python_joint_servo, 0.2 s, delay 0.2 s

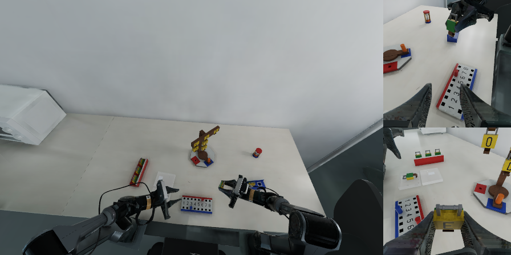R joints -7 88 -14 -86 -63 26, 215 -131 138, 34 86 -38, 92 -38 -3, 33. L joints -26 62 -4 59 -37 -36, 141 88 157, 38 -81 -45, -91 -40 -4, 40. Camera -56 18 917, 63 4 -78, 10 -100 2
right.servo_j([-0.122, 1.531, -0.251, -1.493, -1.094, 0.452])
right.gripper.move(0.033)
left.servo_j([-0.451, 1.089, -0.077, 1.027, -0.637, -0.622])
left.gripper.move(0.040)

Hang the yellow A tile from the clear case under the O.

right.servo_j([-0.775, 1.398, -0.161, -1.620, -1.111, 0.423])
right.gripper.move(0.023)
left.servo_j([-0.715, 1.031, -0.029, 0.375, -0.086, -0.562])
